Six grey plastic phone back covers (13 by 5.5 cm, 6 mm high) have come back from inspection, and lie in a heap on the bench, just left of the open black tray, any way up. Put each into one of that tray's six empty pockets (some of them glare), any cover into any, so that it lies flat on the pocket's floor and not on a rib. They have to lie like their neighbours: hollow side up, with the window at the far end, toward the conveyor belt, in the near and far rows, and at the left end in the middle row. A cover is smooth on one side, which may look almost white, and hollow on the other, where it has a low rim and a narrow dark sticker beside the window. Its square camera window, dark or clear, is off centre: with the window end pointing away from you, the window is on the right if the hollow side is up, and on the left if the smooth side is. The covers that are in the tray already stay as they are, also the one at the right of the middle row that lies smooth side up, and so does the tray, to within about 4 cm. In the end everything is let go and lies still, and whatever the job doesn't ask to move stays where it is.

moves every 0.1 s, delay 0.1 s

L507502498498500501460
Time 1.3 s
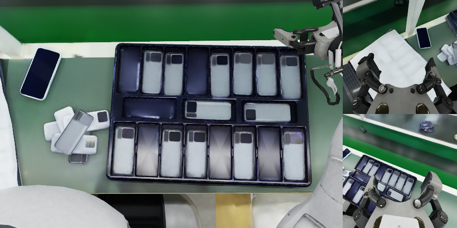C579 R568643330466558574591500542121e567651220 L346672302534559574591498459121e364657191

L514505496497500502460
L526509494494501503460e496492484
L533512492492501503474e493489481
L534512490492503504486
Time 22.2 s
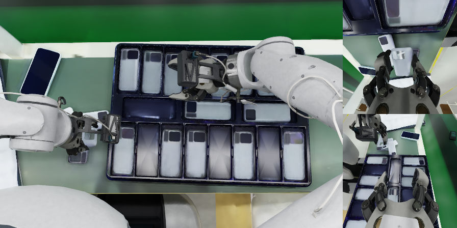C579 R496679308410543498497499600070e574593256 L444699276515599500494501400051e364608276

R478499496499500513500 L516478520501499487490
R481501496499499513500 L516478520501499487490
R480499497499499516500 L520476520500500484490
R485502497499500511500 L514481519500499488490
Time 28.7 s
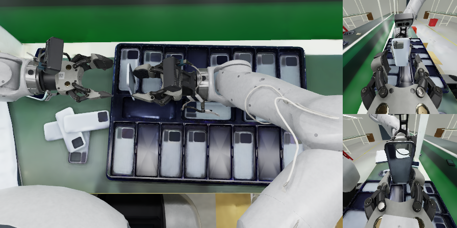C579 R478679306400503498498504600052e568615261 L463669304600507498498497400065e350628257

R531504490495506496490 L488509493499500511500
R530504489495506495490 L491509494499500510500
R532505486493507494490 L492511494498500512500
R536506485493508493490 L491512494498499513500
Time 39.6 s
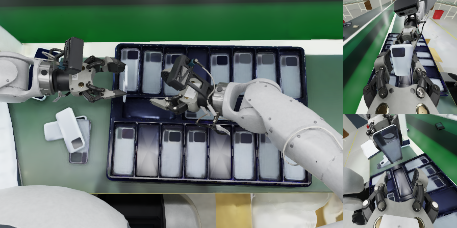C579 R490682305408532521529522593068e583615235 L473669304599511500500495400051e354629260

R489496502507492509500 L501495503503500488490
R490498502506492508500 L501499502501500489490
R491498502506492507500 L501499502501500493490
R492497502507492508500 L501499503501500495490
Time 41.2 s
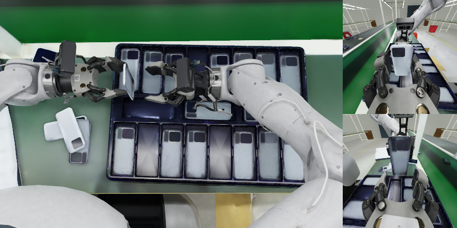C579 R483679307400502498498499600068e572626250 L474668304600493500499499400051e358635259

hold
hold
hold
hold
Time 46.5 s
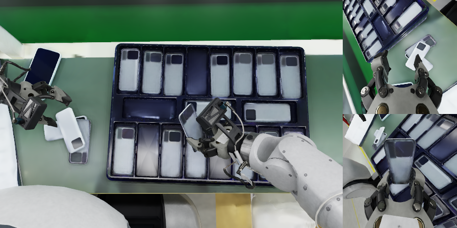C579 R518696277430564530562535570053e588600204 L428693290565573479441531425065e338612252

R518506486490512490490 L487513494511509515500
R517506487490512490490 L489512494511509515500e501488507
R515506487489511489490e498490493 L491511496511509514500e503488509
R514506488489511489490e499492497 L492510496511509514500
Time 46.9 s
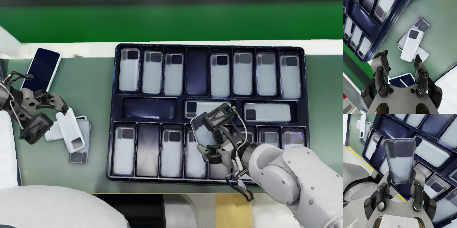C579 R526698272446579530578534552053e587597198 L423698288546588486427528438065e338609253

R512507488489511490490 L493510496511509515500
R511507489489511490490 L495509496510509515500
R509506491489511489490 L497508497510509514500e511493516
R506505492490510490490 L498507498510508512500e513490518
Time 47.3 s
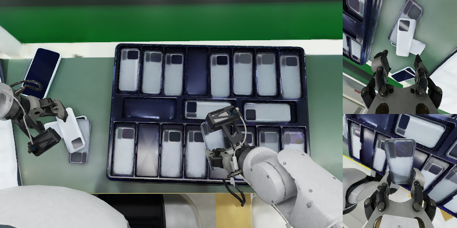C579 R532702266465591523591527532053e587596198 L420702287524597496415519451065e341607257

R501502496494505495490 L499503498506505507500
R501502498494505495490 L500502499503503504500
R504504497493508492490 L499502500502502504500
R500502498494506494490 L501501499502502503500e509488512
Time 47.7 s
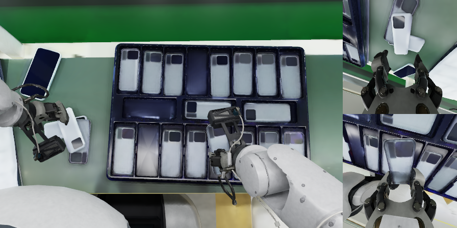C579 R535703264477596516596519519053e588598202 L419703287516599502411515457065e344605261

R499502498494506494490 Le509483512
R502503499492508492490
R499502499493506495490
R499502501494506494490
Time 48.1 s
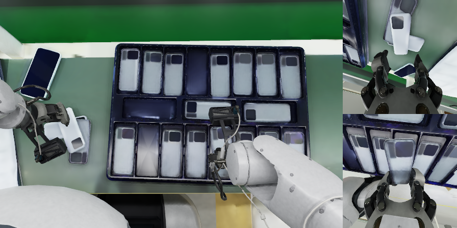C579 R536704262487599508599512508053e589602209 L419703287514599502410514458065e346601264

R501503499492509491490 Le508485509
R497502500493506494490 Le510481511
R496501502496503497490 L497500502
R499501502498502498490
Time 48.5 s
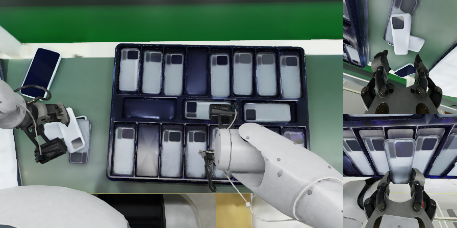C579 R536704261497600499600503498053e588605216 L420703287515599503410514459065e348598266

hold
hold
hold
hold
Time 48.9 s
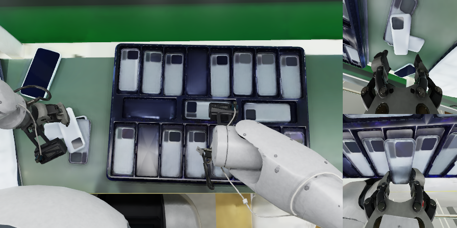C579 R536705261498600498600502497053e588606218 L420703287515599502410514458065e348597266

hold
hold
hold
hold
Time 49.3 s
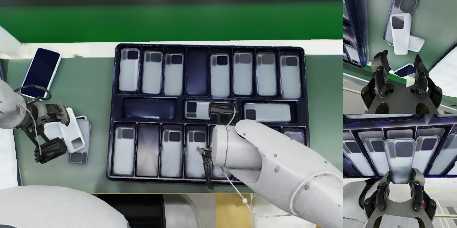C579 R536705261498600498600502497053e588606218 L420703287515599503410514458065e349597267

R500504500 L500505501
R500507500 L501510502500500501500
R499513499501499500490 L502519503e516502513
R499516499 L503523503499501502500e519503515
R499512497 L499517503
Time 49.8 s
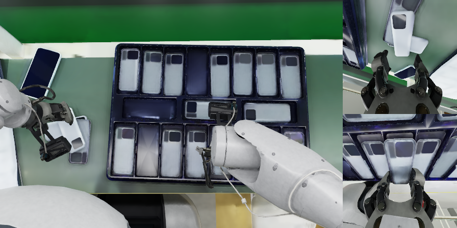C579 R536708262498600500600502498053e588607220 L420709289513599503410513458065e352598270

R500509498 L501514502
R499508498 L502515500
R499508498 L502514499e512503508
R499505498 L501509498e510498507
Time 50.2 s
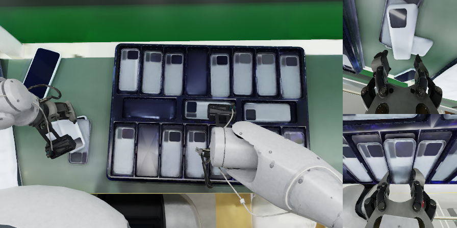C579 R536711262498600500600502498053e588608221 L421714290513599503410513458065e356600272

R500504498 L499507500
R500503498 L500506501
R500503498 L501507499
R500502498 L501506497
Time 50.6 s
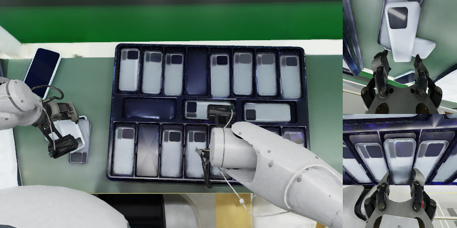C579 R536712262498600500600502498053e588608222 L421717291512599503410512459065e359600274

R500502498 L501506497
R500501498 L501507498
R500501498 L500506498e506500504
L500504498e506499503
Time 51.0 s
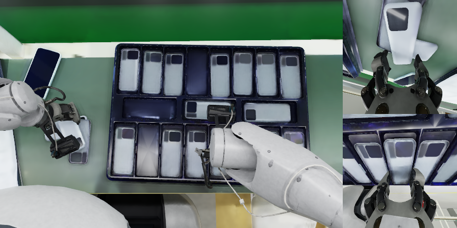C579 R536712262498600499600502498053e588608222 L422719290513599503410513458065e360601274

R500501499500500501514 L500501499499500501478
R500500500500500501507 L500501499499500501478
R499500499 L501501499500500500484
L501501499500500500491
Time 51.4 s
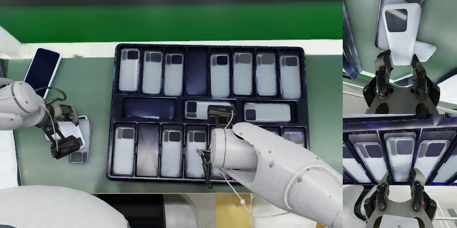C579 R536713262497600500600503498055e588608221 L422719290512599502410511458052e361601275

L500501499500500500491
L500501499499500500491
R500494500 L500494499
R500487499 L500488499
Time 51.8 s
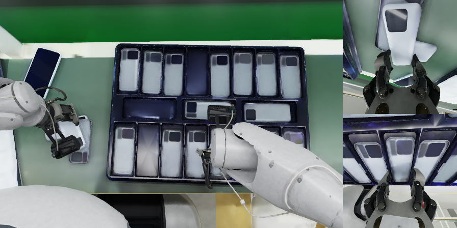C579 R536712261497600499600503498056e588608220 L422719290512599501410511458052e360599275

R497477503501499501513 L502473500500500499490
R495470508504497502510 L504463502500499498490
R489473515508494506506 L514463507497497494490
R485478518510491509500 L523469509494495491490
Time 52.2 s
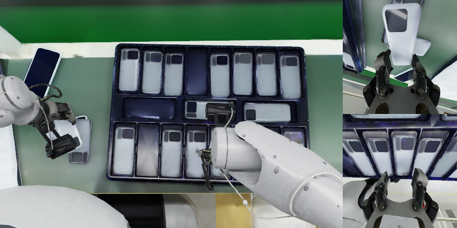C579 R533703263492600503600508504067e588605217 L424707290516599499411513456052e358595274

R491488512507495506500 L515482508497497495490
R491490512507495506500 L518487509496496493490
R485489515509491508500 L527487509491493489490e506498504
R489491513508494506500 L523489510494494491490e507498504
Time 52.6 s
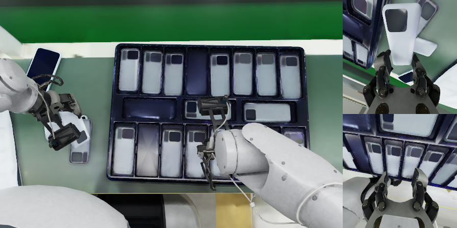C579 R527699269480597512597518516067e589603212 L433701292528595491417520448052e358593274

R489491514509493507500 L522489510494494491490
R483489516511490510500 L529486509491492488490
R491492511507494506500 L520491508494495492490
R491492511507494506500 L519492506494495491490
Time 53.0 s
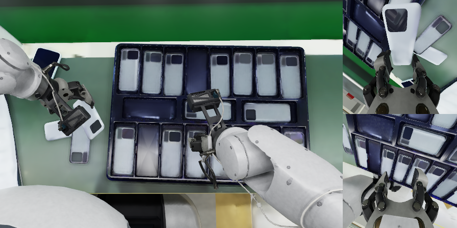C579 R521696274468593521592525529067e589602210 L442697296541590485424524439052e360594275

R485489516510491509500 L525489507490493488490
R483488519512489511500 L529486509489491486490
R484489519512489511500 L528487509489491485490
R484489518511489510500 L526489508489491485490
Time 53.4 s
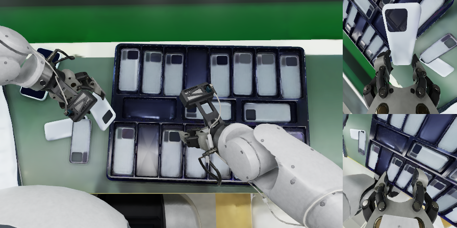C579 R514691281451582528582532547067e589602210 L452692298559577478437528427052e361599276

R483489517511489510500 L525490508489490486490
R483489517512489511500 L524490507489491486490
R484490516512489511500 L522490506489491485490
R484491516511489511500 L520491506489491485490e500526496
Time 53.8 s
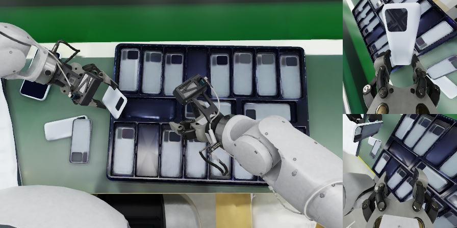C579 R506686288434568532567535565067e589603213 L462688301577560476453527416052e363606275

R483491515511488511500 L518492505489491485490e501527495
R484491515512488511500 L516493504488491485490
R484491514512489511500 L515494505488491486490
R484492514511489511500 L514494504488491486490
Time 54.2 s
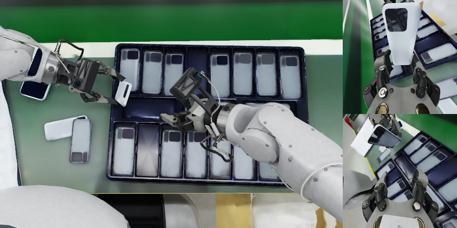C579 R498682295419550530549531581067e588606219 L468685303590538479470520407052e363615273

R484492513511488511500 L512494503489491485490
R485493513511488511500 L509496502489491485490
R485493513511488511500 L508498502488491485490
R485493513511488511500 L506498502489491486490
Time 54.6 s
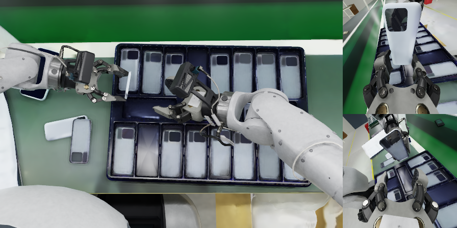C579 R492678300408532521529523593067e586612228 L473683304598515487485509402052e365623271

R486493512511489510500e489521522 L504499501490492488490
R491497508507494506500e492516512 L502499500494495492490e501516491
R493498507506495506500 L502500500496497495490e500512493
R493497505507493507500 L501498500497498496490
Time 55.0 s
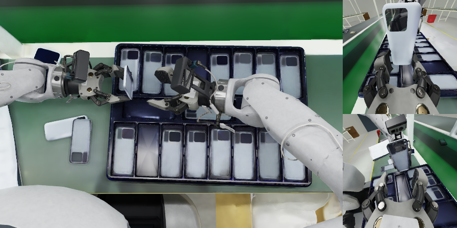C579 R487675303403519513516514598067e582617236 L474683304600502494494501400052e366630268

R493495507507493507500 L501499500497498497490
R495498505504496504500
R496498505504496504500
R496497503505494505500 L500498501
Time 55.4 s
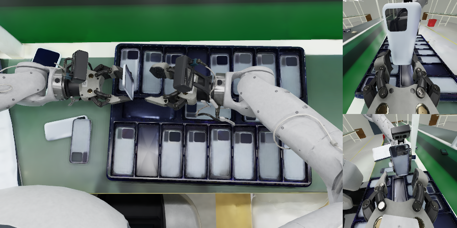C579 R485674305401510506507507599067e579621241 L474683304600500496496499400052e366632267

R495497505506494506500
R495498505505496505500
R496498504504496504500e492501514
R497498503504496504500e492499515
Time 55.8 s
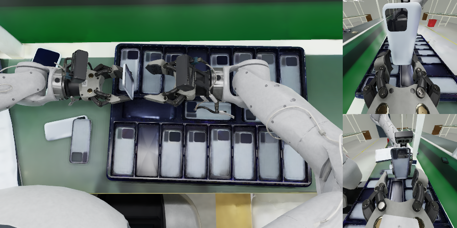C579 R483673306400502500500501600067e576624245 L474683304600500496496499400052e366632267

R498499503503497501500
R499500502
hold
hold
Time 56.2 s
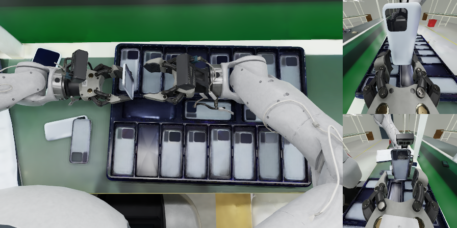C579 R483672307400501498498498600067e575624248 L474683304600500496496499400052e366632267

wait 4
R495501500500501500500
R491503500
R485503499499501499500
R482504499499502499500
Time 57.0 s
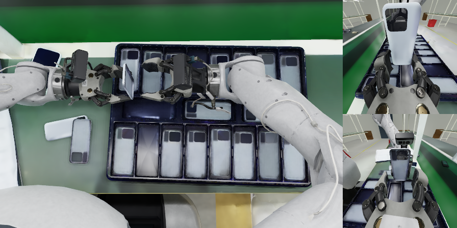C579 R480673308400503499499499600067e574624249 L474683304600500496496499400052e366632267

R483501499
R487500498
R491499499
R493500500e497497506
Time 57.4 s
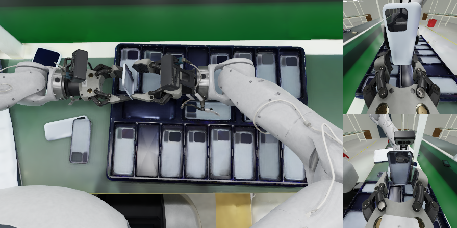C579 R475674307400503500500499600067e573625250 L474683304600500496496499400052e366632267

R495500500e498496506
R497499500
R499498501500500500476
R499499500500500500476
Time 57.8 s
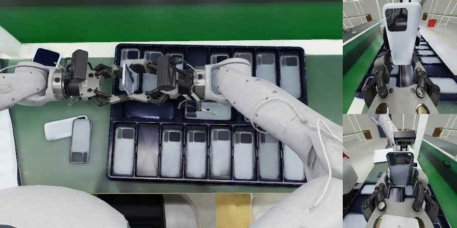C579 R474674307400503500500499600060e573624251 L474683304600500496496499400052e366632267

R499500500500500500484
R500500500500500500491
R500500500500500500491
R500500500500500500491
L501500499500500500514
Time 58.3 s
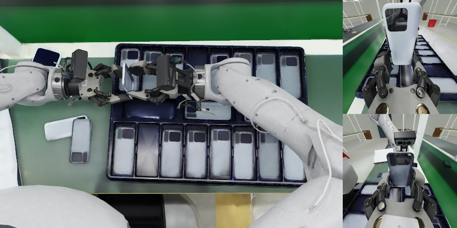C579 R473674307400503500500499600053e572624251 L474683305600500496496498400052e366632267

L501500499500500500515
L500500499500500500511
hold
hold
